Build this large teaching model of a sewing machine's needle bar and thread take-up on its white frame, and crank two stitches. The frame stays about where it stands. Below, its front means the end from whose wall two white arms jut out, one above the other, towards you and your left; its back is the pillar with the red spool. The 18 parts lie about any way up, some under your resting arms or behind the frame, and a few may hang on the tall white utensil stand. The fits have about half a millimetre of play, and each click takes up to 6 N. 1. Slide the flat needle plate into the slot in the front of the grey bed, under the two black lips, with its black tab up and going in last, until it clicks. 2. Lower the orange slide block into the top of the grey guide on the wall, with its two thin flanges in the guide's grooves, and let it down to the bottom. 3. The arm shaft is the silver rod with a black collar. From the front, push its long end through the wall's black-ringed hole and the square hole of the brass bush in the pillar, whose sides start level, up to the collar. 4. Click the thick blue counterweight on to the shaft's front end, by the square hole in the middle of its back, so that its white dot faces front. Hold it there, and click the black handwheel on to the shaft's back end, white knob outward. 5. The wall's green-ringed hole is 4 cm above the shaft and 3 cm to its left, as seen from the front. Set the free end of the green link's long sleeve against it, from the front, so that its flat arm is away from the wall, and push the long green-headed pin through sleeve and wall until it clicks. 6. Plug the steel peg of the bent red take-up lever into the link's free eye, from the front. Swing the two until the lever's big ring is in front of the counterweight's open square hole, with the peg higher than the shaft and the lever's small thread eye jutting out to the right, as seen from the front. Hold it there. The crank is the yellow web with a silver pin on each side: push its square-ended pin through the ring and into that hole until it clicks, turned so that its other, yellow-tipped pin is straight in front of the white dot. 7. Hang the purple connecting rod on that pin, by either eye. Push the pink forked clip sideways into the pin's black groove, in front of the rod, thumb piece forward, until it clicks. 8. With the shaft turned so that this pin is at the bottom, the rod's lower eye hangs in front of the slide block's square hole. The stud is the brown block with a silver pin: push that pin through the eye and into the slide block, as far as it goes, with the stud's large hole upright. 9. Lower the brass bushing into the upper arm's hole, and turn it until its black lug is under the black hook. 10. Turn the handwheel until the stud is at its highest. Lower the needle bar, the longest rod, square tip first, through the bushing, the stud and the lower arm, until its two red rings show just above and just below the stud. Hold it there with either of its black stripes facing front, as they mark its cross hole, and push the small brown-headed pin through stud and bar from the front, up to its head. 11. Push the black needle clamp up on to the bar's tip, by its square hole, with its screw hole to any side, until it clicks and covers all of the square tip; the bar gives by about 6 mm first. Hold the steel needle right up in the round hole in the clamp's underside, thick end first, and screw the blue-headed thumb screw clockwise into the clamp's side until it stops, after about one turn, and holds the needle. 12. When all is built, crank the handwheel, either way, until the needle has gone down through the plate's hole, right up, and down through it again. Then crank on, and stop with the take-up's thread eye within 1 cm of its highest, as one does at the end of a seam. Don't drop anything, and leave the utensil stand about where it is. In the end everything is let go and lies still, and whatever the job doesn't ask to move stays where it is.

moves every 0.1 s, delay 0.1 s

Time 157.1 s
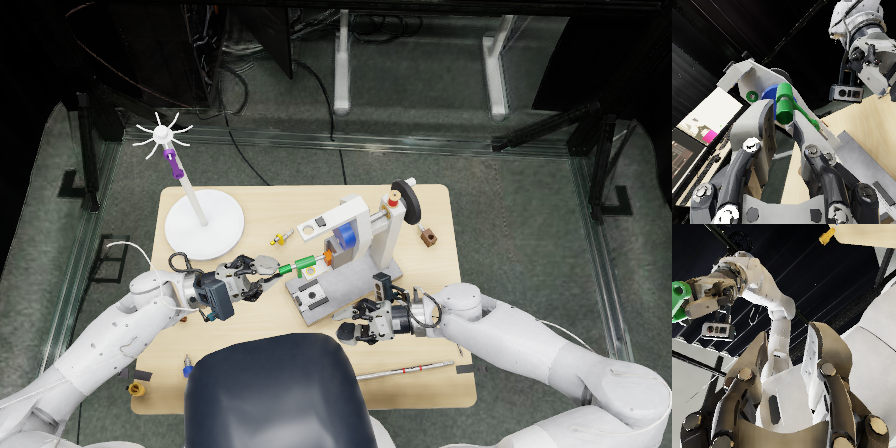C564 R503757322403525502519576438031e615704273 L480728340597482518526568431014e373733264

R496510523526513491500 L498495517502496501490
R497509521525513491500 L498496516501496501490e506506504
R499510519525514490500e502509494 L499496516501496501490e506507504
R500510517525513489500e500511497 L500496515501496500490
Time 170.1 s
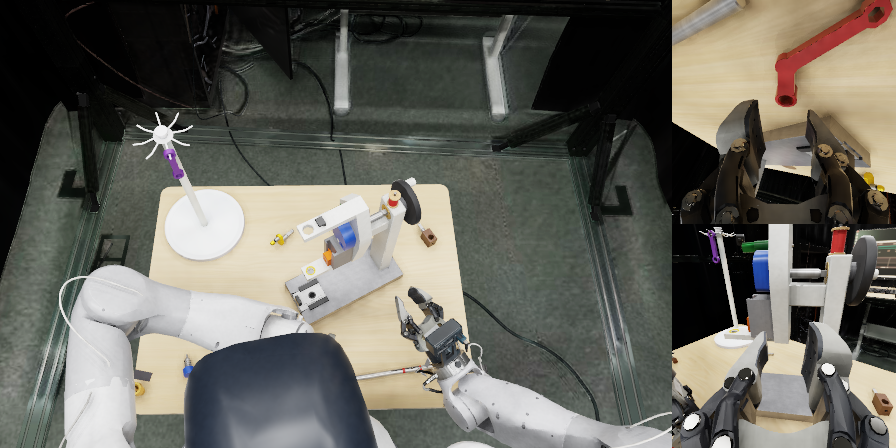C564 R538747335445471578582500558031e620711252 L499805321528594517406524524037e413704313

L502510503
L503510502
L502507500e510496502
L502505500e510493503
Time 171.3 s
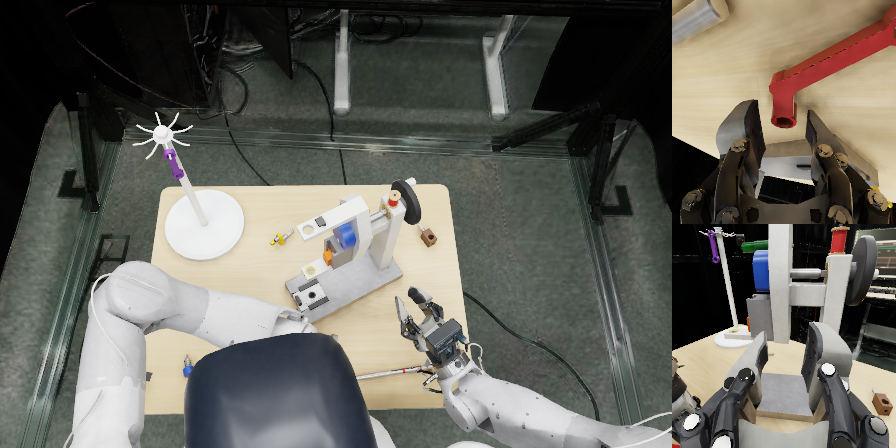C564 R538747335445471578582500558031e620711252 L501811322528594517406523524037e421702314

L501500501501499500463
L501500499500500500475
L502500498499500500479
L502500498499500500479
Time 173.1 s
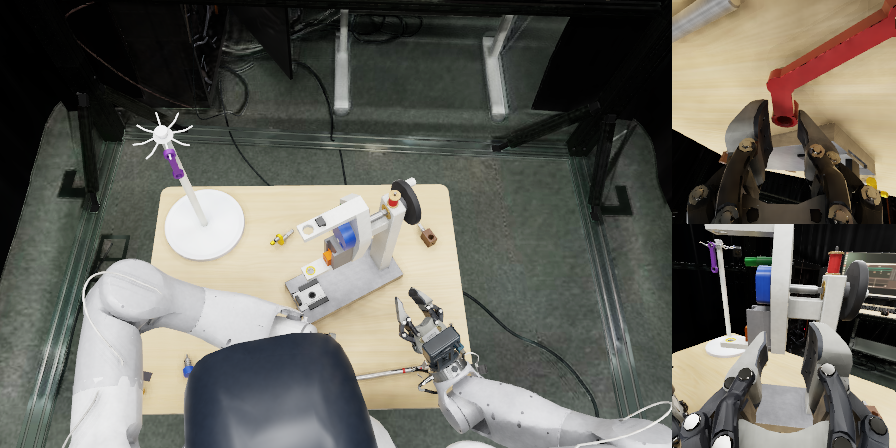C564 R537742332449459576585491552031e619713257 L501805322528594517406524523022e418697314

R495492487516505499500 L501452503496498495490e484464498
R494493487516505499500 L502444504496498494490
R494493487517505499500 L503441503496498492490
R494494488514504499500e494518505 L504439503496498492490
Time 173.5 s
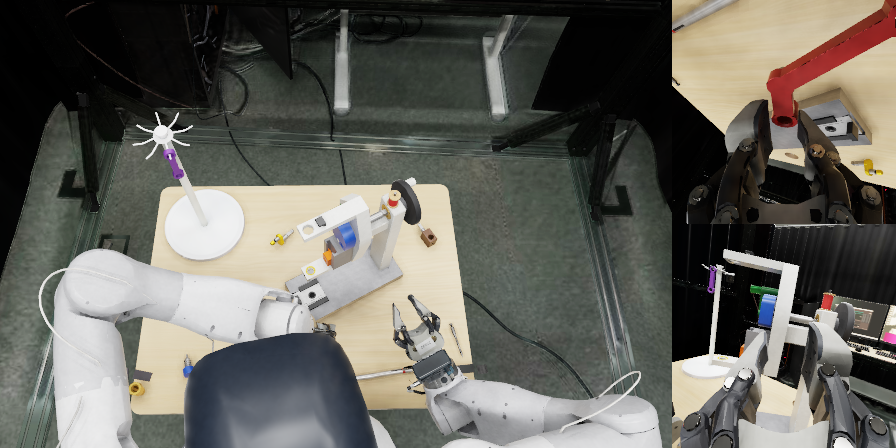C564 R535738327454444569588479542031e617717264 L501787322534593512407532519022e412687313

R494495490512504499500e497520494 L503439503495498492490
R497495491510504500500 L504438504495497491490
R496496491510503500500 L504438504495497491490
R495495491510504500495 L504438503494497491490
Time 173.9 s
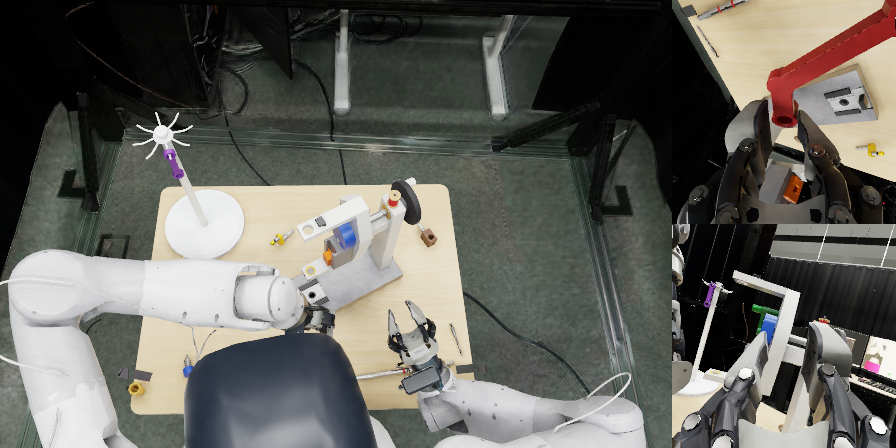C564 R533735323456432559590470532031e615725264 L502761322546589503412545511022e401676307

R495495490511505500495 L504438503494497490490
R494494488512504500495 L505439504494497490490
R494494489512505499500 L505439503493496489490
R492492488512505499500 L505438504493496488490
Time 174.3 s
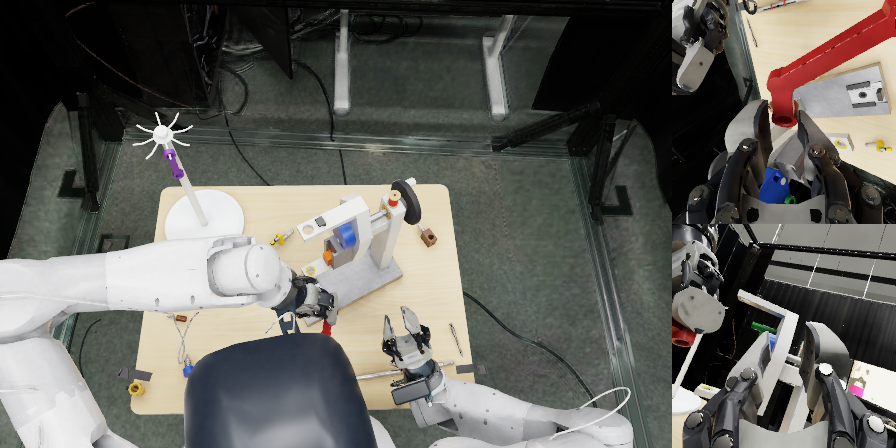C564 R530732318459423548591464521025e612733260 L504737321558581496419558501022e393670302

R491491487513505500500 L505438504492496488490
R492492488511504500500 L506439505491495487490
R495494492509505500500 L507439505490494485490
R492492490510505500500 L508440504487494482490
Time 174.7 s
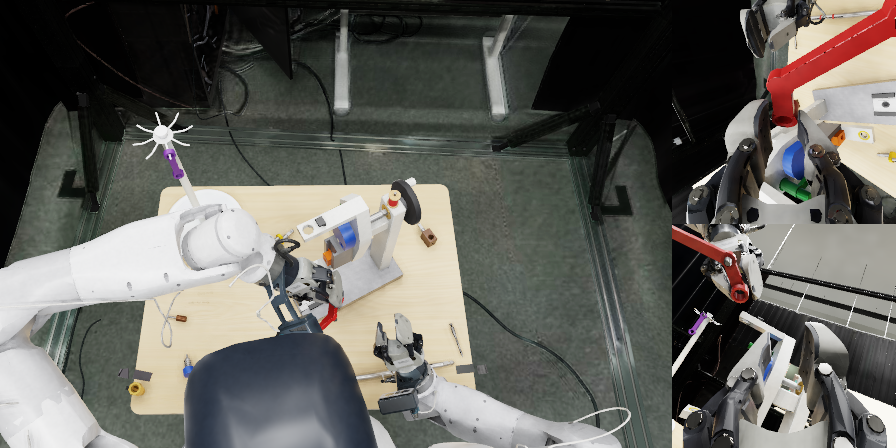C564 R526729313459417538591460511025e609740255 L506716322571570490429570488022e389668298

R490490488512505501500 L509440503485493479490
R489487487514506501500 L510454504483492477490
R487485486515506500500 L510466504482492477490
R488484488513506500500 L510488503480492477490
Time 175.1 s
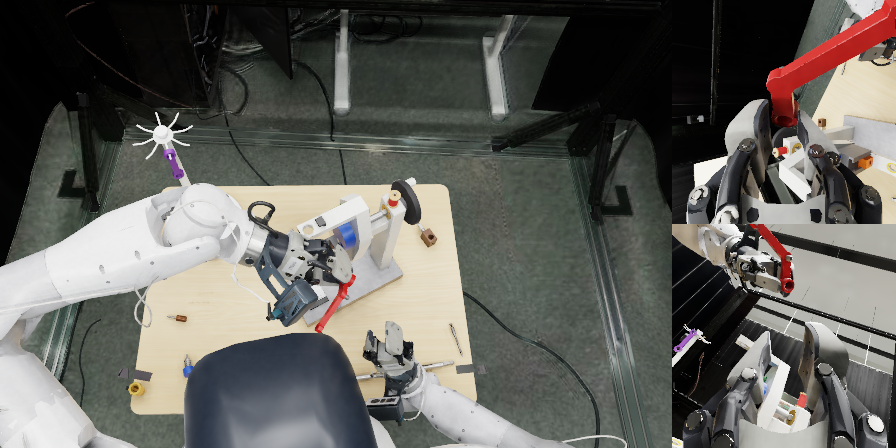C564 R521725307460411523591459497025e603749248 L510694323589542485455582464022e384672296

R488484490511505500500e481519486 L510501502480493476490
R489484493509504501500 L510522501480493477490
R491484495508504501500 L511534501480493477490
R492484496507503500500 L510543499480494479490e504560505
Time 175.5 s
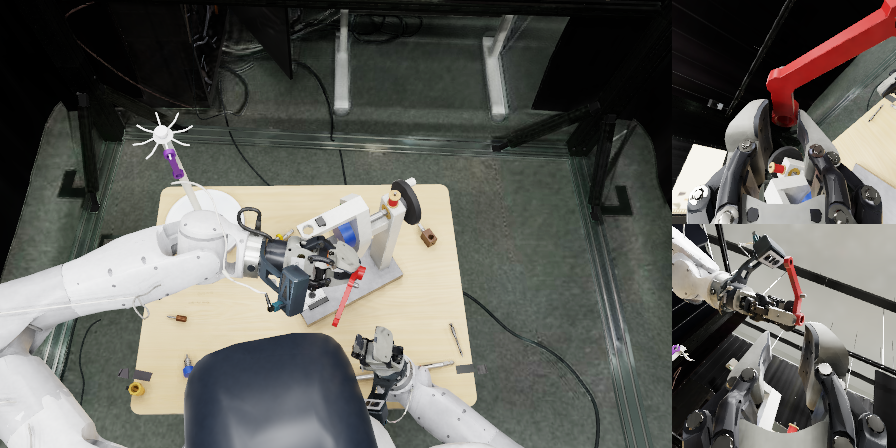C564 R515719303460409512590459485025e596756243 L515695325599504489490579440022e382687297

R493483497506502501500e485512493 L510546499481495481490e509563503
R493483499504501501500e483513489 L510537500482495481490
R495484502 L510530501483495482490
R498490501 L507518500490497490490
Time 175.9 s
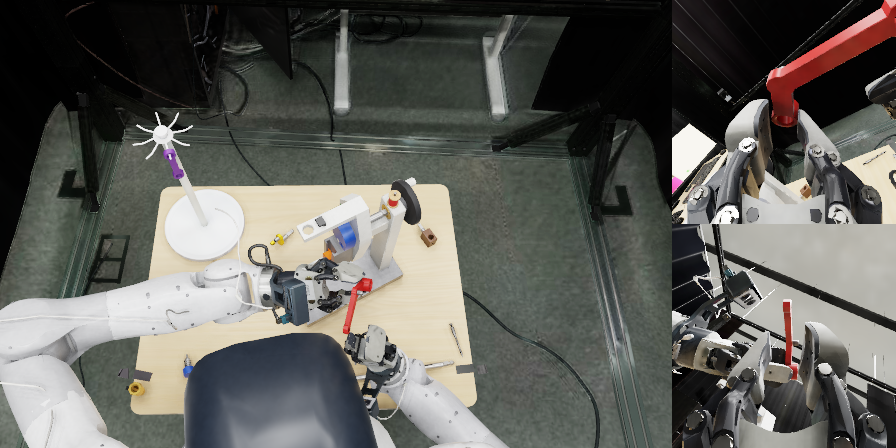C564 R512713303460408507590460481025e592760242 L518709325597475499515561422022e385707298

R500496499e496502495 L503509499496499497490
Re496502495
hold
hold
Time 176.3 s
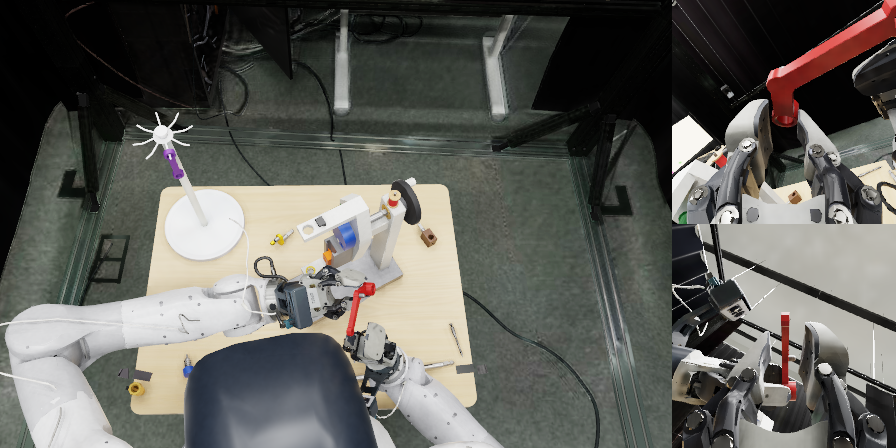C564 R511711303461408507590460480025e590761241 L520713325595469503520555419022e387713298

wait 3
R498495500
R496491500499500499500
R494485501e488507490
R492482500e482510488
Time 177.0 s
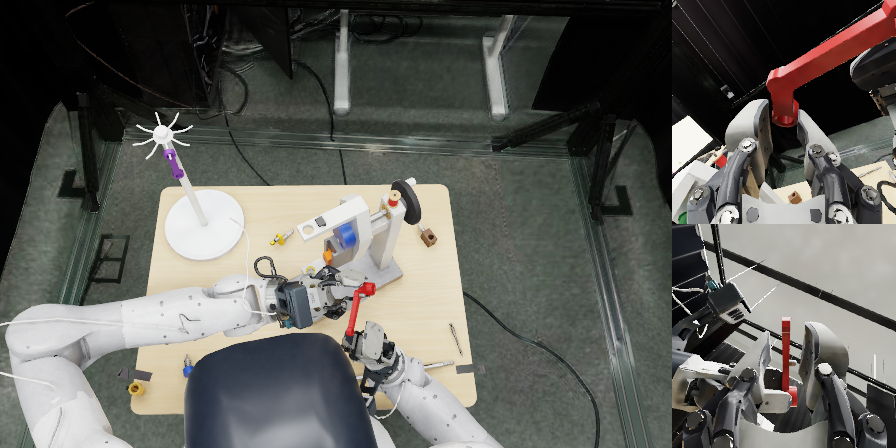C564 R510709303460409507589459481025e590761240 L520713325595469503520555419022e387714298

R495481502
R495483502
R497490501e490505496
R499496500e492504494
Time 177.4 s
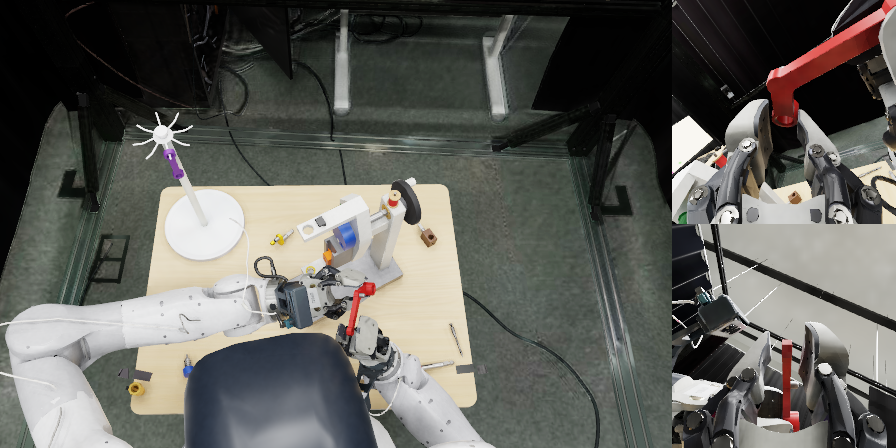C564 R507702303460409507589459481025e585764238 L520713325595469503520555419022e387714298

R501500500500500500475
R500500500500500499475
R500500500500500500487
R500500501500500500493
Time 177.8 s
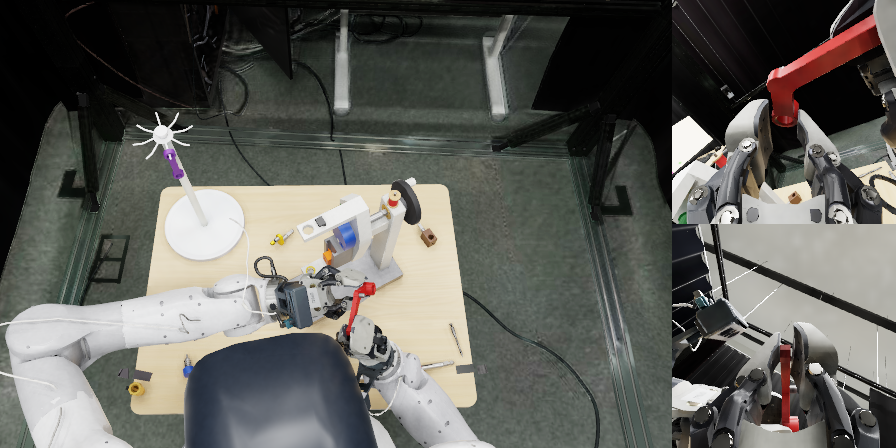C564 R507702303460409507589459481008e583765237 L520712325595469503520555419022e387713298

R501500501500500500493
R500500501500500500493
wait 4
L500501500500500501514
L500501500500500501510
L500500500500500500508
hold
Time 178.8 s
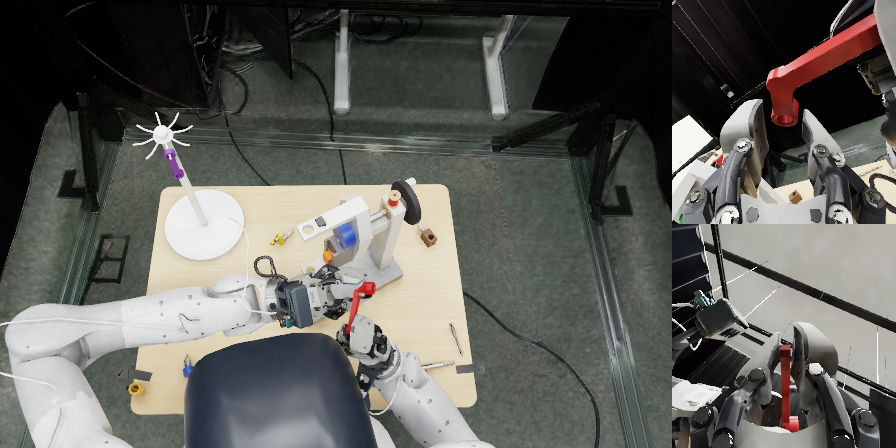C564 R507702303460409507589459481008e583765237 L520713325595470503520555419031e387713298

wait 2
L492503499
L486505499
L485507499
L492505498
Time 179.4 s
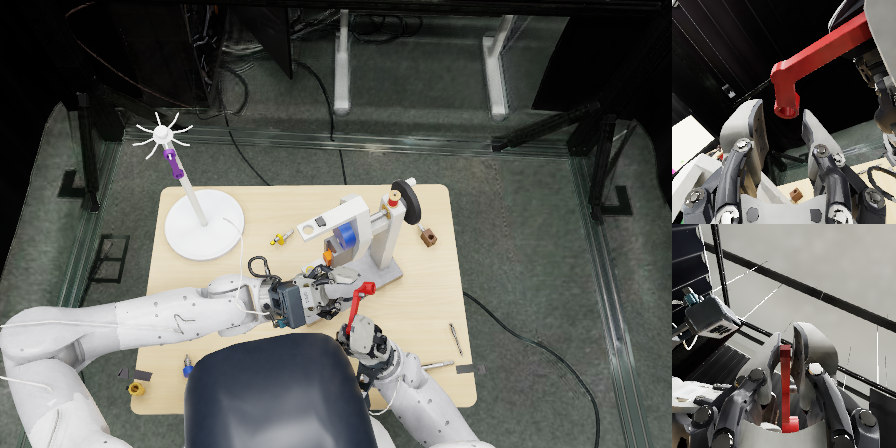C564 R507702303460409507589459481008e583765237 L515713325595469503521555419031e385713296

L494504499
L493504498
L492504499
L494504498
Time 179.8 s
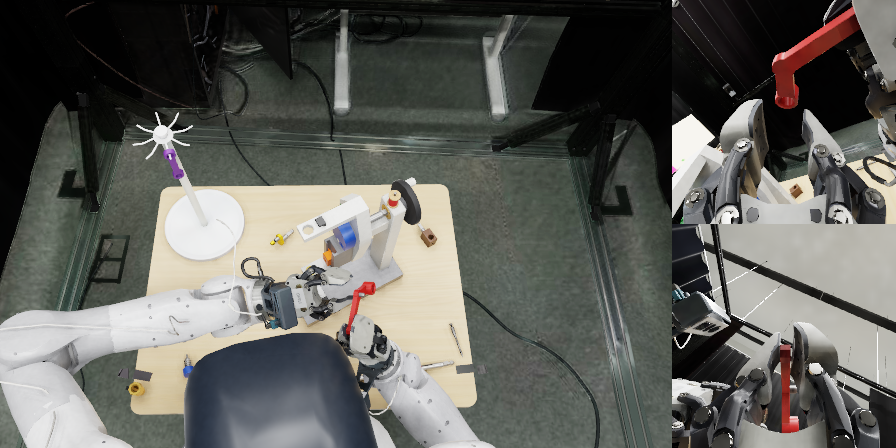C564 R507702303460409507589459481008e583765237 L513714325595469503521555419031e383713295

L494503499
L494504499
L494504499
L496503499
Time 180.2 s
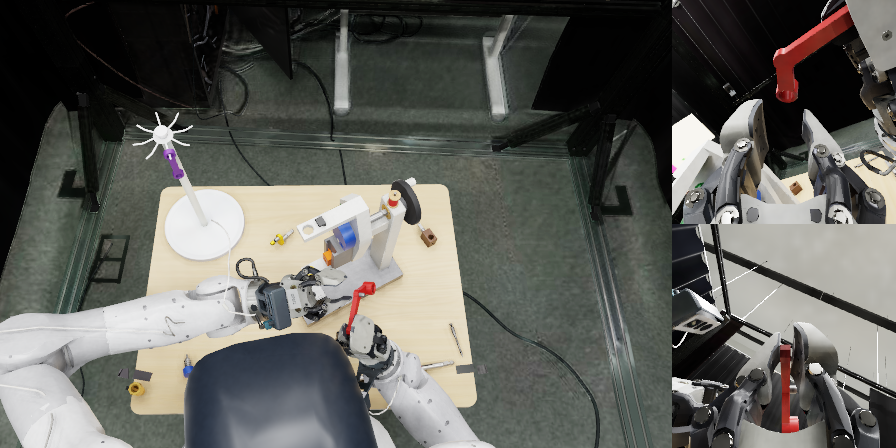C564 R507702303460409507589459481008e583765237 L511715325595469503521555419031e381712294

L498502499
L500501498
L500501498
L500502499
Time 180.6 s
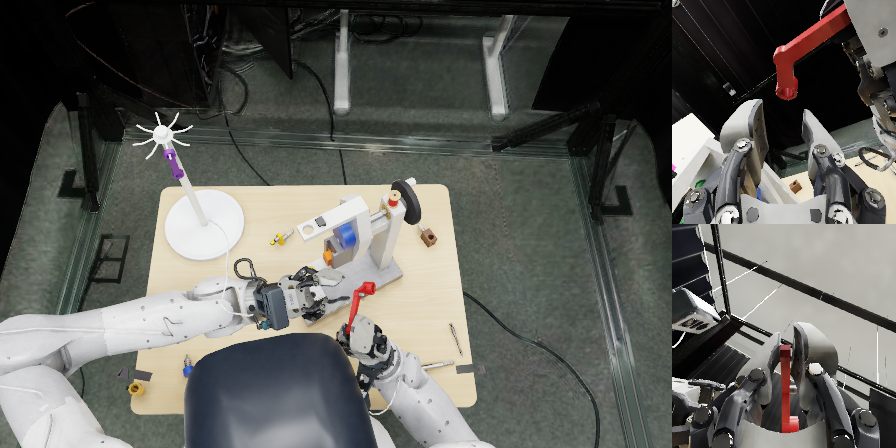C564 R507702303460409507589459481008e583765237 L510715325595469503521555419031e381712293

L500502499
L500502499
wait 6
L497505504499499501500
L494510508498498502500
L488518516496496504500
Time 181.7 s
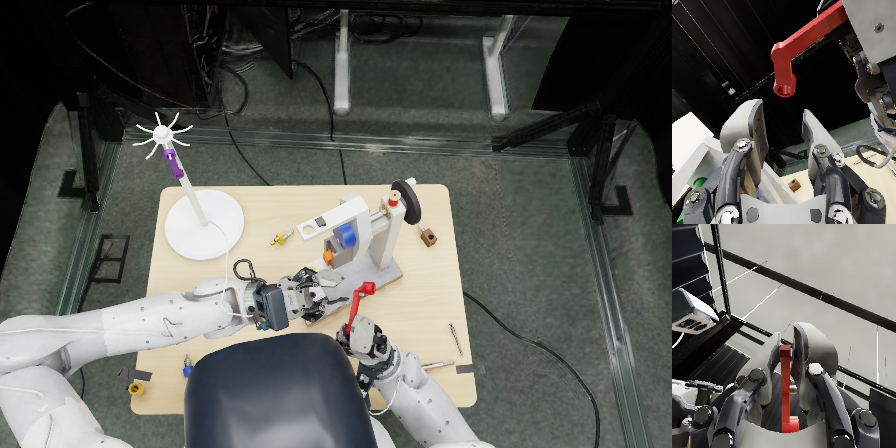C564 R507702303460409507589459481008e583765237 L509717326595471504521554419031e380712292

L483522521494494506500
L486518517496495505500
L486518517496494504500
L483521520494493505500
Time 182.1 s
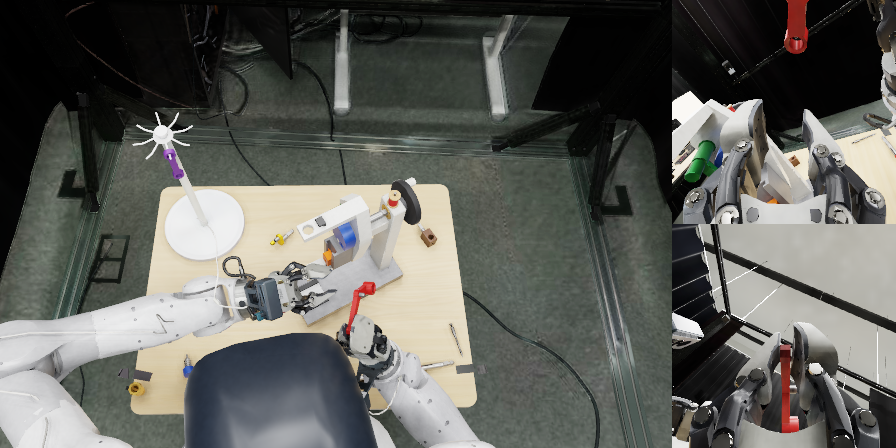C564 R507702303460409507589459481008e583765237 L504724332597477512523551417031e378712290

L480524523493492506500
L480524522493493507500
L480525521493493507500
L479524521493492507500e493503489
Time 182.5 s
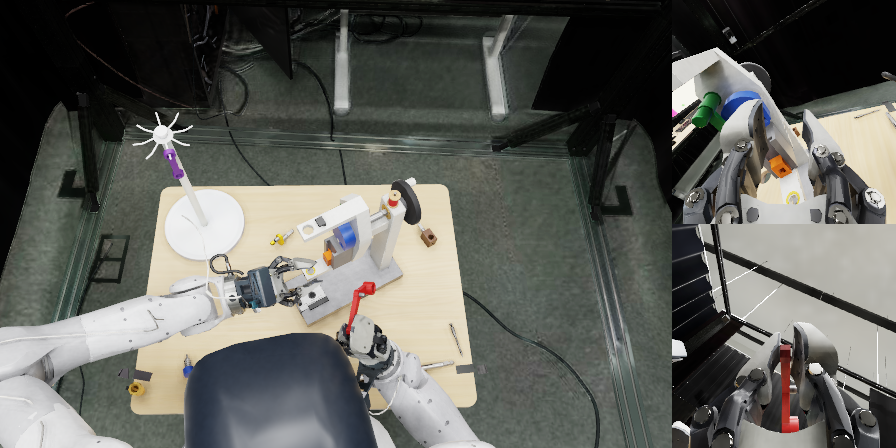C564 R507702303460409507589459481008e583765237 L497734341596488524527545415031e375711287

L479524521493492507500e493504489
L478523521493492506500
L478523521493491506500
L479524520493491507500
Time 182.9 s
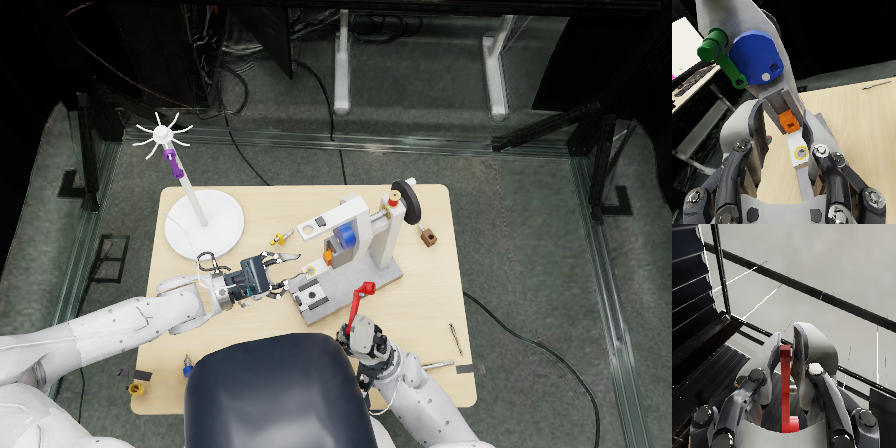C564 R507702303460409507589459481008e583765237 L488745350593502537533539414031e372711284

L479526518493492507500
L479526518493493507500
L478527517493492507500
L479526517493492507500
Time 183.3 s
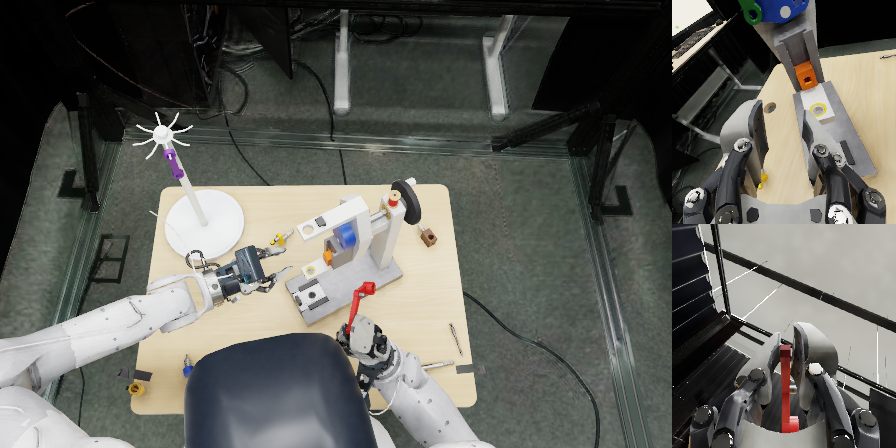C564 R507702303460409507589459481008e583765237 L480754357588514545538535414031e371711282

L479527517493492506500
L479527516493492506500e500507497
L480529515493492507500e501508497
L481527516493492507500
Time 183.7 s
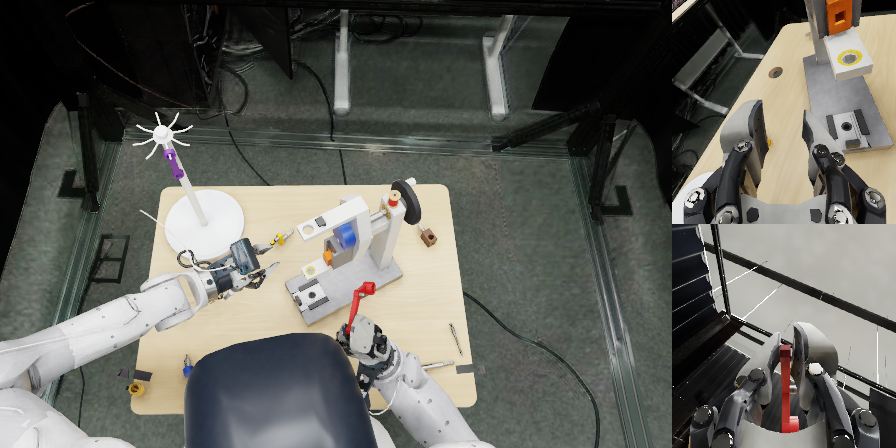C564 R507702303460409507589459481008e583765237 L471768364580529553545530416031e371712282

L482527516493492506500
L482527516494492506500
L482529515494492507500
L484531515493492507500
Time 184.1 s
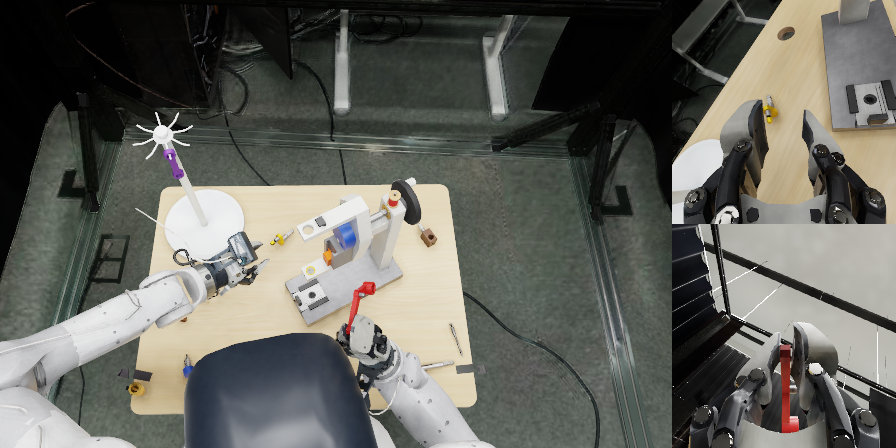C564 R507702303460409507589459481008e583765237 L463779370570542558552527419031e373714283

L486531515492492507500
L488528513493493506500
L493523512495494505500e510513505
L496520511496494504500e510513505
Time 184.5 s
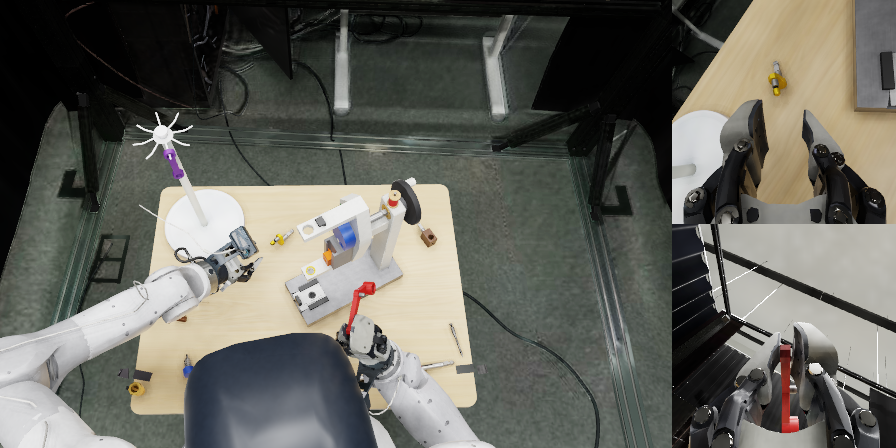C564 R507702303460409507589459481008e583765237 L458791375559554560557525422031e376717286

L499515510497495503500
L499511509497496502500
L501508508498498501500
L503506508499499501500
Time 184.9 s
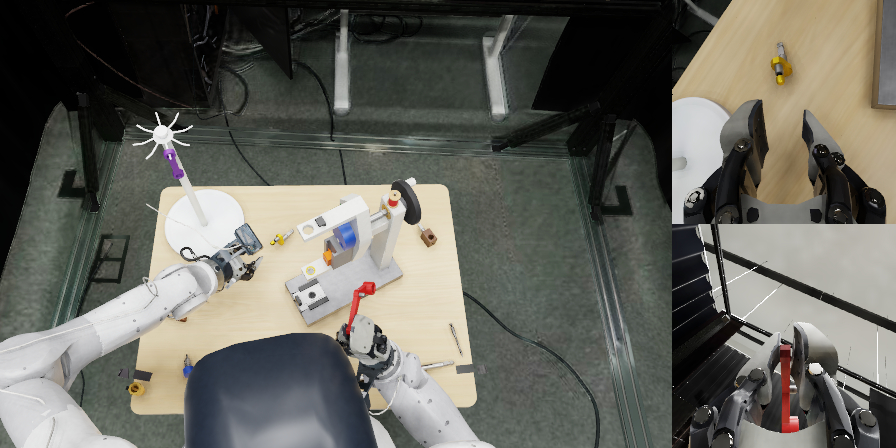C564 R507702303460409507589459481008e583765237 L458796378554558561560524424031e379720288

L504505506
L503503505499499501500
L502503505
L503502506
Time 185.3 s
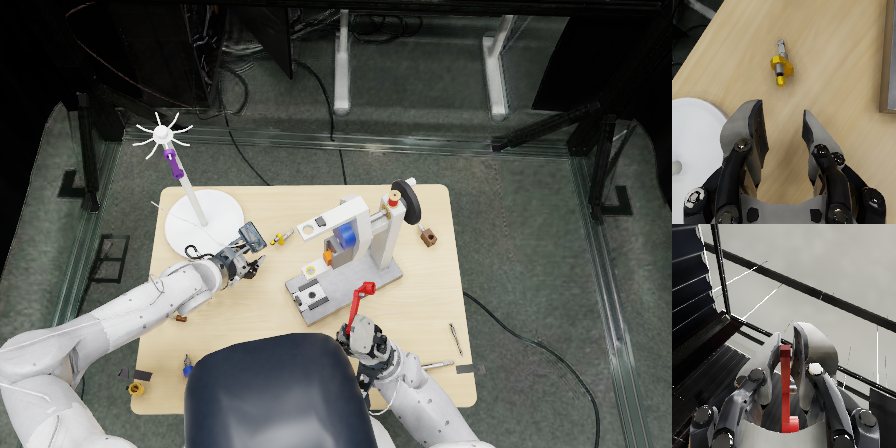C564 R507702303460409507589459481008e583765237 L459799380552560560561524424031e382721290

L503502506500499500500
L503502505
L502501503
hold
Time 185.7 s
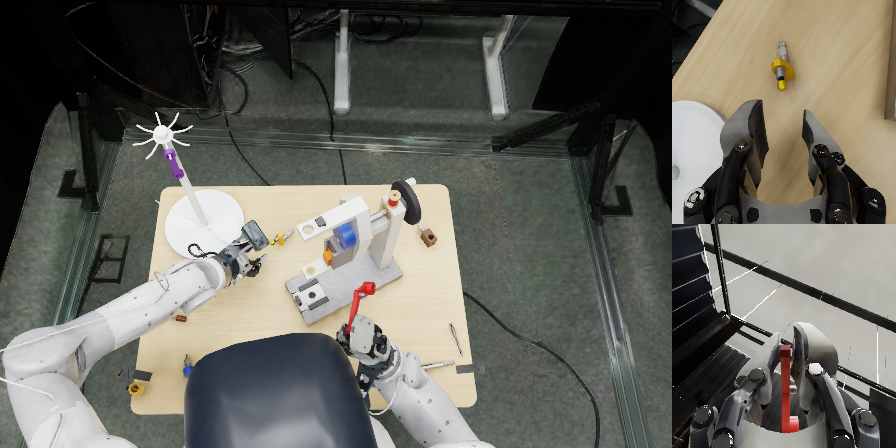C564 R507702303460409507589459481008e583765237 L460800381552560561561524424031e383722291

hold
hold
L502501504496496497500
L504504507493494495500
L508506511489491491500
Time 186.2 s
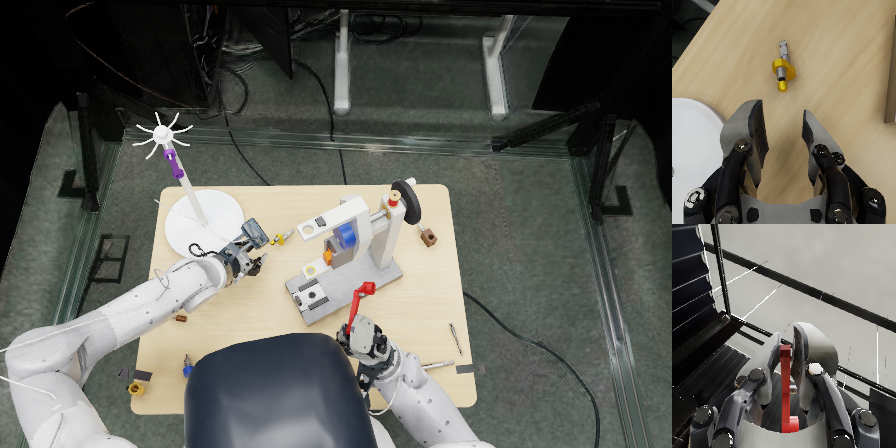C564 R507702303460409507589459481008e583765237 L461801382551561560564519426031e385723291

L509508514485487489500
L509508514490491493500
L509508513497497497500
L507510510
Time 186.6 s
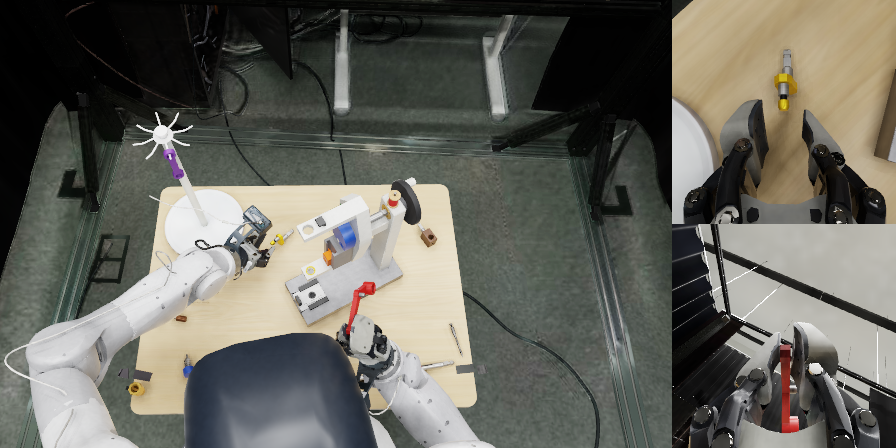C564 R507702303460409507589459481008e583765237 L464804387551565557574501433031e391726294

L507510510
L504506506
L501503502
L499501500500500500469
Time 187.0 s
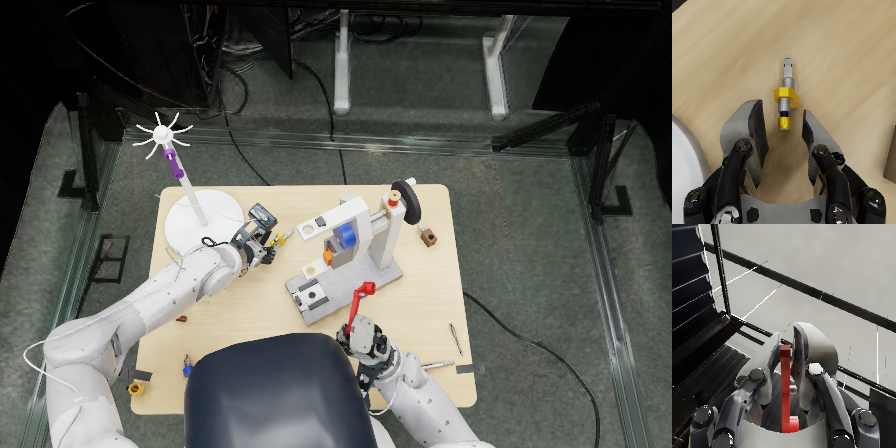C564 R507702303460409507589459481008e583765237 L466807390551565557575500433031e395728296

L501500500500500500469
L501500500500500500481
L501500500500500500491
L500500500500500500491
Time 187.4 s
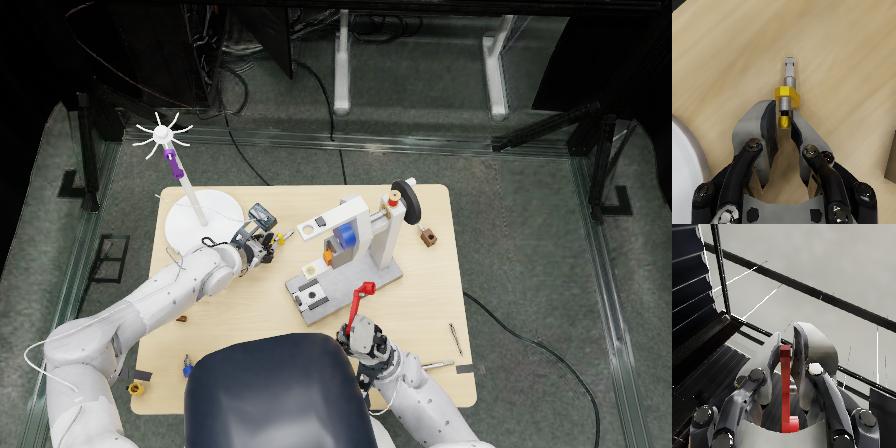C564 R507702303460409507589459481008e583765238 L467807389551565557575500433010e395728296

L500500500500500500491
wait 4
R501501505496497501493 L500494500
R501502511492495503493 L500489500
R500503517486491505493 L500478500501501498491
R501503521481487507493e493503494 L500470500502502497491
R498506522479485508493e492503493 L496464491505506491491
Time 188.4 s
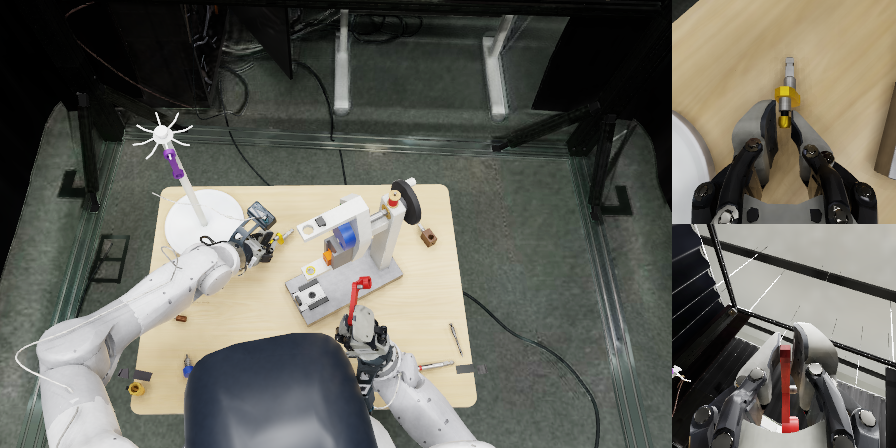C564 R508703310465409520593464500008e582765237 L466801389552564557574499433010e391726294

R497509523479486508493 L495460482508510486491
R492514527479486508493 L487462470510513482491
R489517530479486508493 L486463461512516479491
R488519533480487507493 L483464459513517478491e476502469
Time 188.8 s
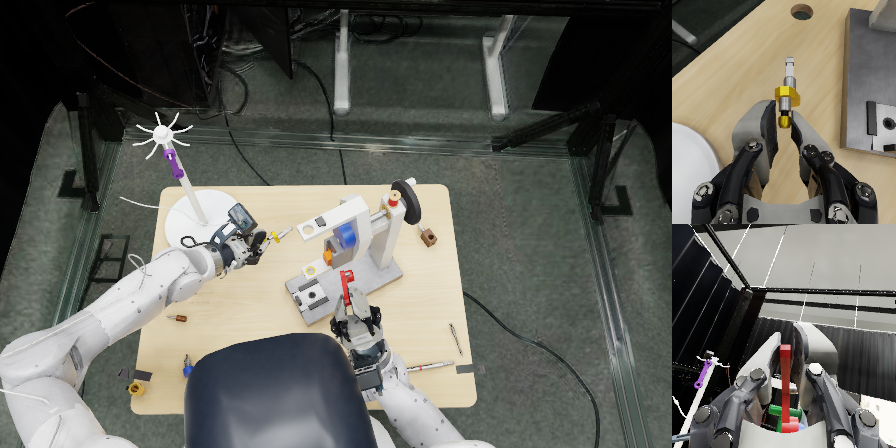C564 R507707320470413539594478525008e580766237 L464786380573543553561494421010e381723288

R489519535482488506493 L484463461512517477491e485505476
R491517533486490505493 L485458467512516477491
R493514530489492504493 L486456471512515478491
R497509527492494503493 L489456478510513481491
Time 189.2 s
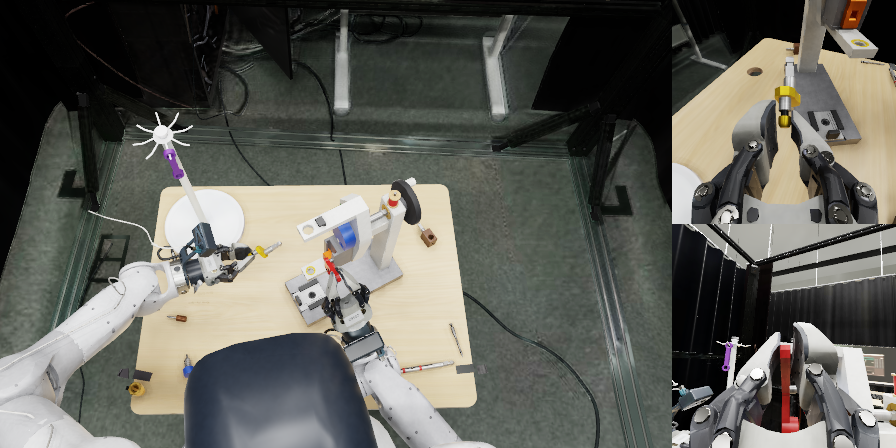C564 R503715336469422555589497545008e575769241 L459766362595501532532494405010e375723280

R500505525494496503493e490504509 L491460482509511484491
R503502521497498501493e491503508 L494464486508509487491
R505500518 L496468489506507490491
R504499510 L498481495503504495491
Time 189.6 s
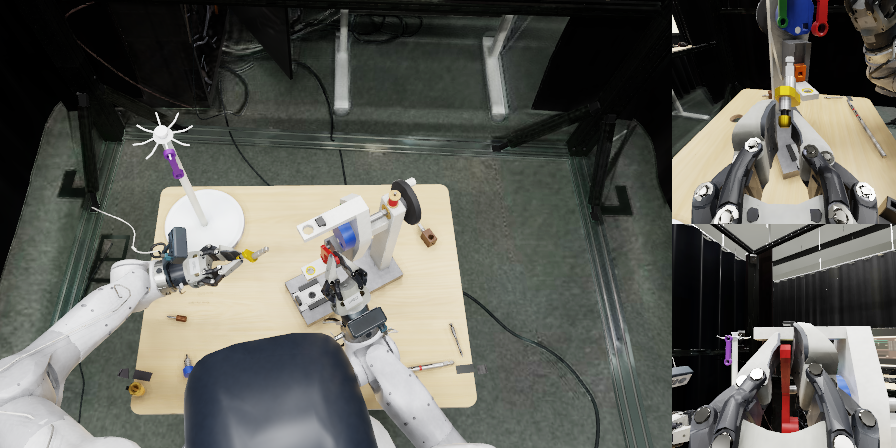C564 R503716343469425558587501549008e573770244 L456753356596481519519498402010e375724280

R501499503 L499492500
L499498501
L500498501
L500498500
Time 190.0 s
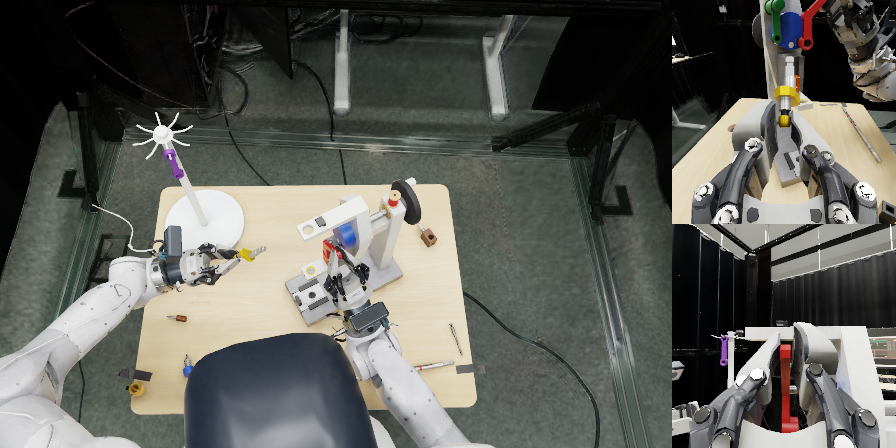C564 R504716345469425558587501549008e572770245 L455750355596479517517499401010e375723280

L500498500
L500498500
L500498500
L500498500
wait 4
L506497502500497500491
L512495504500494500491
L524491504494490499491
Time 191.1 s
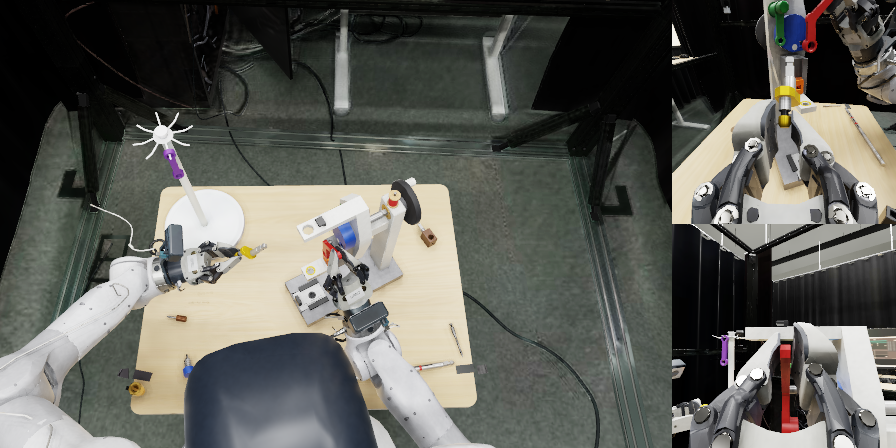C564 R504716345469425558587501549008e572770245 L457749356596479520520500402010e374723279

L533489505489487498491
L534487500481489498491
L530487499474490499491
L523487499472494500491
